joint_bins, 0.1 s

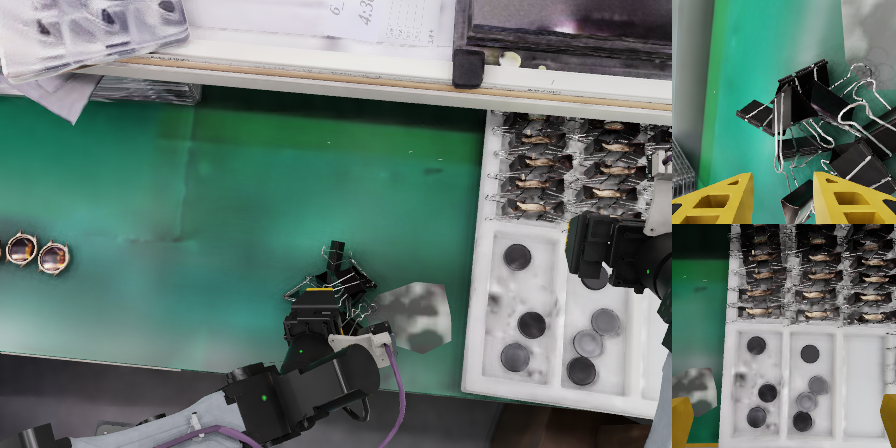R joints -13 77 99 -83 -6 -12, 277 -277 312, 51 -1 -86, 1 -100 2, 93. L joints -63 68 29 -14 -37 30, 212 35 83, 75 -14 -64, -66 -23 -72, 26. Camera 57 10 1046, 27 3 -96, 10 -100 0

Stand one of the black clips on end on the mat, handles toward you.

128 128 128 128 128 128 255 133 140 133 128 128 128 72
